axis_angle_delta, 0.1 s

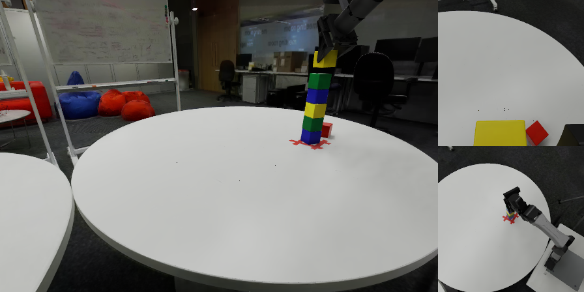R 478 -95 293, 71 -36 -60, -44 -90 1, 47. Camera 151 660 303, 69 -61 -39, -66 -75 -1

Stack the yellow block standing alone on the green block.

position: 0.4 -0.1 -1.4; rotation: 0.04 -0.21 0.98 1.2; gripper: 3.5
